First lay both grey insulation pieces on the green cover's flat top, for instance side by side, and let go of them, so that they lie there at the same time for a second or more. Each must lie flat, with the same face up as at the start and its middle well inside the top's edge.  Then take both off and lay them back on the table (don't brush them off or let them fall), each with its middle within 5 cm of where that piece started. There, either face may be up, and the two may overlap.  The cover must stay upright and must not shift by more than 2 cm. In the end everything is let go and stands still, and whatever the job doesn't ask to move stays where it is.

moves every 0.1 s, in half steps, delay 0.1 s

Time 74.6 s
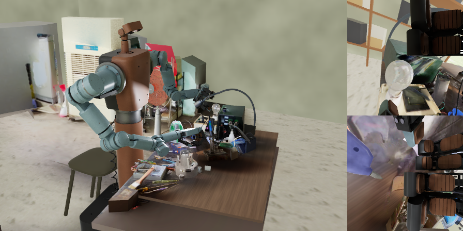C520 R528713692519597486403516481004e438667613 L556678768576560475501460408146e500671808

R500508500493482498500
R498506501488464496500
R504502494484462491500
R505500496483462489500
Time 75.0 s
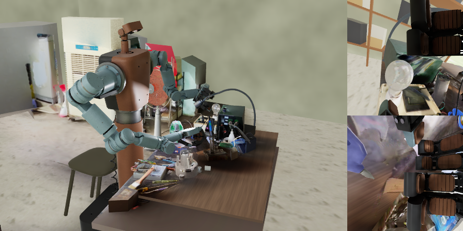C520 R527713694523596487408517464004e445661610 L556678768576560475501460408146e500671808

R505498496483462489500
R503500497485460488500
R505494496491478493500
R507488495494498496500
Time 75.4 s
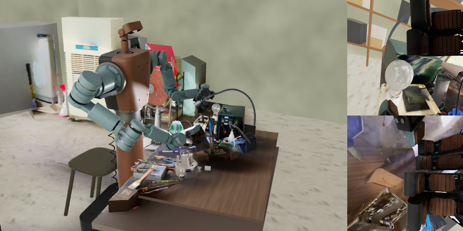C520 R527713694533593486423518439004e456651608 L556678768576560475501460408146e500671808

R499486498
R498484501
R501484496505518507523
R501484491507538512523
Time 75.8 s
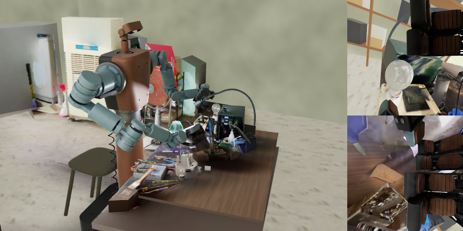C520 R528711693533593483421517441009e456651606 L556678768576560475501460408146e500671808

R495484493509542514532
R495484493511542513525
R494486496512544517533
R491484499514544516524
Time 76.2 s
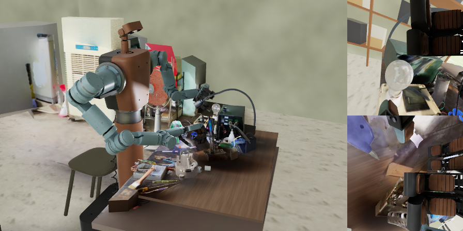C520 R529707689520595477406513469053e442663607 L556678768576560475501460408146e500671808

R489492506513524512509e434530571
R491500512509506507500
hold
hold
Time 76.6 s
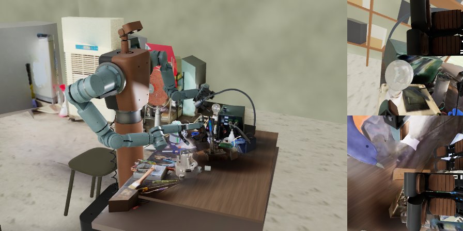C520 R528705690511597480402508484068e429671620 L556678768576560475501460408146e500671808

hold
hold
R507504502500510500500
R516510503500520500500
R507512508503512501500
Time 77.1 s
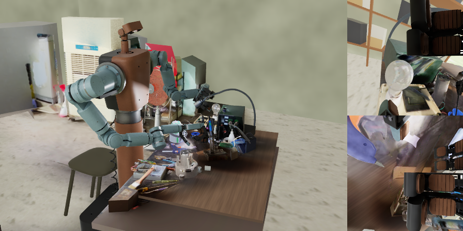C520 R530706689511597479401509490068e428671623 L556678768576560475501460408146e500671808

R498510507
R498506501
hold
hold
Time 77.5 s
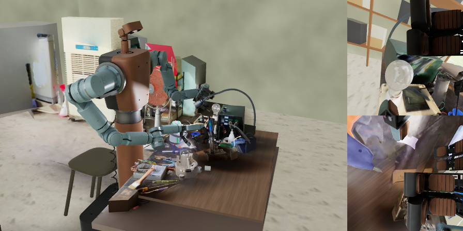C520 R530707691510597480401508493068e427670626 L556678768576560475501460408146e500671808

hold
R501504497
R502506495
R502510495
R501514496
R498514494
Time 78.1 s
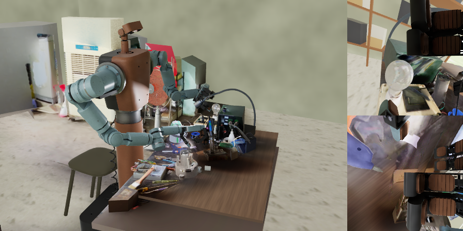C520 R530709690509598480401508493068e428670625 L556678768576560475501460408146e500671808

R498510494
R494508496501498497496
R493504498502498493500
R494504496499498492493
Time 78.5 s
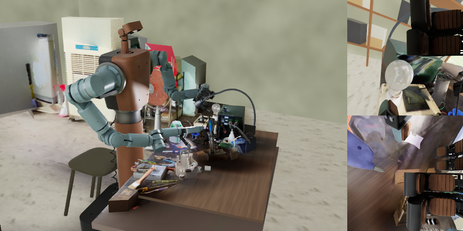C520 R530710690512598482401511493066e429670622 L556678768576560475501460408146e500671808

R492504496500496494494
R492504496500496494493
R495502498500498494495
R496504499501498496493
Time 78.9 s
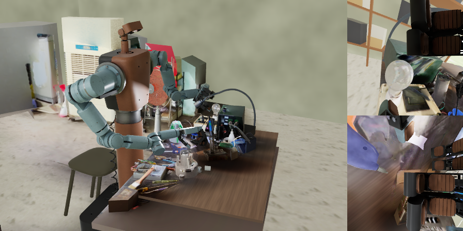C520 R528710689517597483402516491054e429671619 L556678768576560475501460408146e500671808

R496504499501496497495e509498484
R497504497501496496492
R497504497501496496494
R499504498
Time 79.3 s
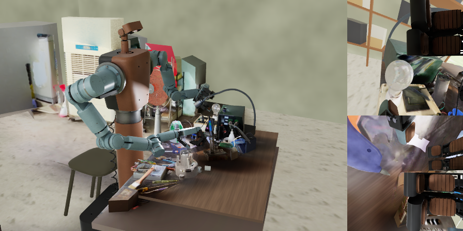C520 R527711689520597485402519489043e430670616 L556678768576560475501460408146e500671808

hold
hold
hold
R499492498
R500480500
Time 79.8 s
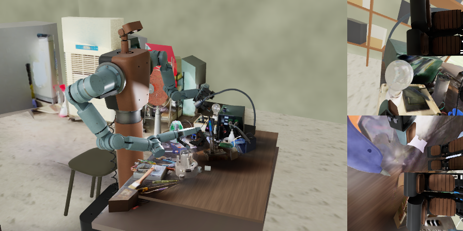C520 R527711689521597485403519488041e430670616 L556678768576560475501460408146e500671808

R507478502496506512518
R515482501492510524517
R516482509502506516519
R517484511506502504513
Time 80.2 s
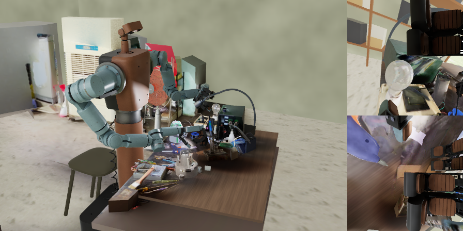C520 R529708689511597479401509491060e428671622 L556678768576560475501460408146e500671808

R511498502500500500505
R502508499
R500504500
hold
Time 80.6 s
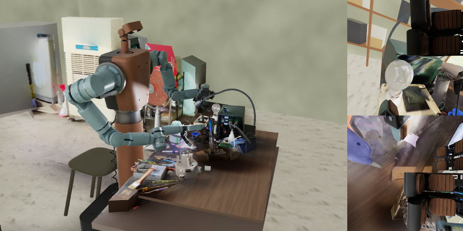C520 R531707690510598480401508492068e429670623 L556678768576560475501460408146e500671808

hold
hold
R498502501
R498504501
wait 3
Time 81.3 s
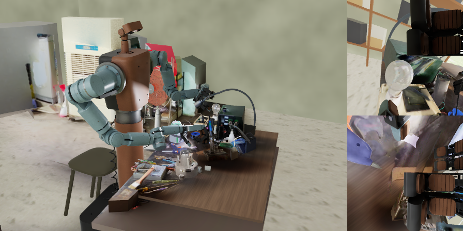C520 R531708690510598480401508492068e430670623 L556678768576560475501460408146e500671808

hold
R498502501
R498506501
R499512498
R499516498
R499512496
R498510494
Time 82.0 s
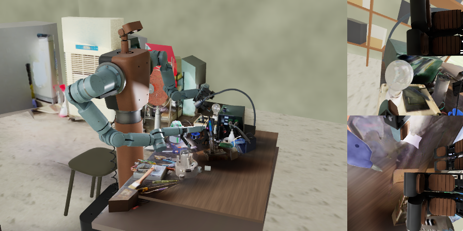C520 R530710690509598481401508492068e430670622 L556678768576560475501460408146e500671808

R494508496501500496496
R492504496500498494500
R493504498500498494494
R493502498502498493500
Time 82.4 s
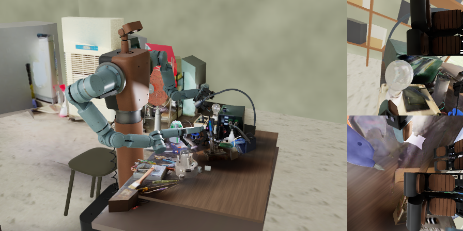C520 R530710689513597482401512492062e431670620 L556678768576560475501460408146e500671808

R493504498502496493493
R495504498500496494495
R495504498499496496492
R495504498501498496494
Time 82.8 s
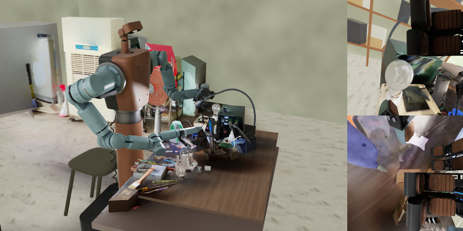C520 R528711689518597484402517489051e431670617 L556678768576560475501460408146e500671808

R497504499501498496493
R496504499501496496495
hold
hold
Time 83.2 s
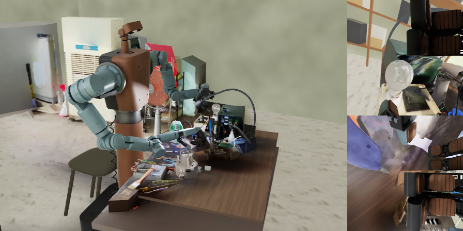C520 R527711689522597485403520487042e431670615 L556678768576560475501460408146e500671808

hold
hold
hold
hold
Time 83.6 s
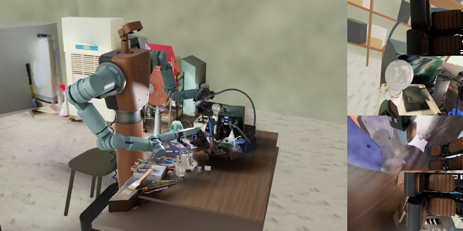C520 R527711689522596485403520487042e431670615 L556678768576560475501460408146e500671808

R500490500
R500480500
R507480502497502514518
R517482505492504526516
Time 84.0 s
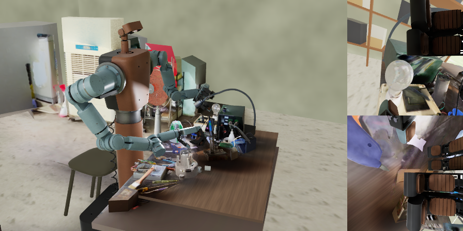C520 R528710688519596482402517487047e431670615 L556678768576560475501460408146e500671808

R519478510501504515519
R515484512505502502513
R508500504500500500506
R503506501
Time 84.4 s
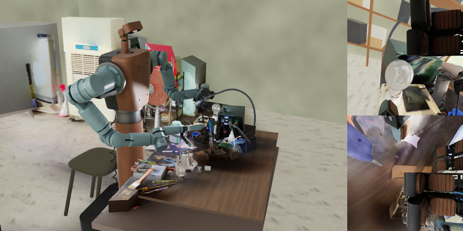C520 R531707689511597480401508488068e431670620 L556678768576560475501460408146e500671808

hold
hold
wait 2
R503500501
R503500503
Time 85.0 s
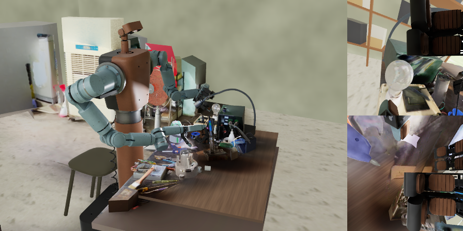C520 R531708689510597480401508488069e432669620 L556678768576560475501460408146e500671808

hold
hold
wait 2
R501502502
R502506506
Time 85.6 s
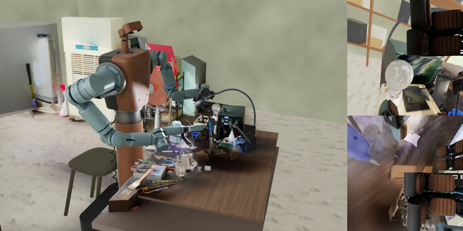C520 R531708689510597480401508489069e432669620 L556678768576560475501460408146e500671808

R503512501
R501514497
R499512496
R497512497
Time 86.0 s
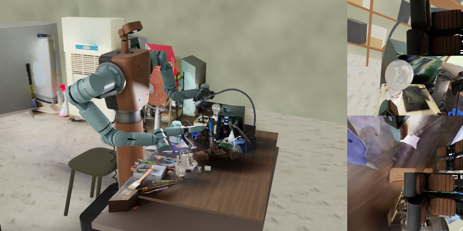C520 R532709690510598482401508489069e434668620 L556678768576560475501460408146e500671808

R494508496501500497495
R494504496500498494500
R492504496500498494493
R492504496502498493495
